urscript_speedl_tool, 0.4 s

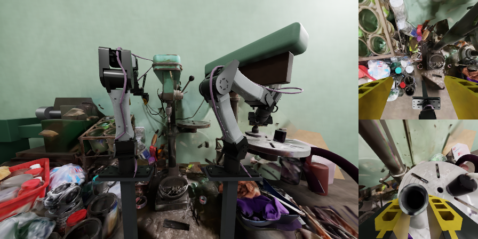R 458 103 619, 35 55 76, 90 2 -43, 25. L -273 -25 691, -2 89 46, 100 1 3, 94. Camera 655, 0 12 99, 100 0 0

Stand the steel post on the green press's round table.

speedl(in_tool([0.068, -0.097, -0.008, 0.16, 0.01, -0.11]), a=5) # right
rq_move(255) # right
speedl(in_tool([0.000, 0.000, 0.000, 0.00, 0.00, 0.00]), a=5) # left
rq_move(0) # left
